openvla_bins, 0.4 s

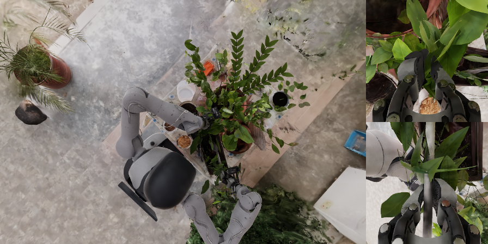R 264 352 1114, -46 -35 82, 88 -8 47, 12. L 188 7 1100, 61 -1 79, 39 88 -28, 4. Camera 1388, 0 -4 -100

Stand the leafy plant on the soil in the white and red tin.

128 128 128 128 128 128 0 125 131 146 128 128 138 68
